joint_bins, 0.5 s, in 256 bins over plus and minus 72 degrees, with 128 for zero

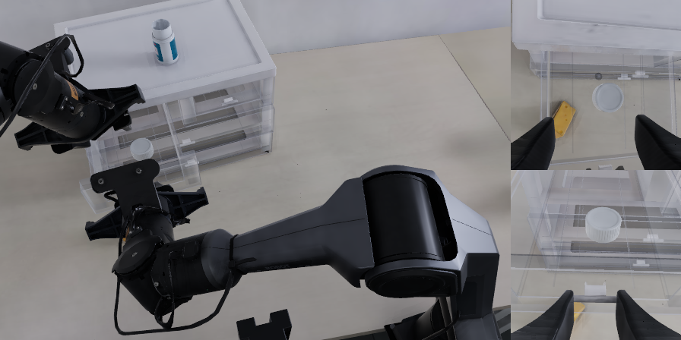R joints 72 114 -79 -67 59 108, 253 101 178, 83 12 -55, 15 -99 2, 29. L joints -34 82 -72 7 59 -43, 314 142 263, 43 -13 -89, 15 -96 22, 55. Camera -109 -3 730, 56 -10 -82, -17 -98 0

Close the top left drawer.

127 128 127 129 128 126 53 174 101 162 103 124 216 162
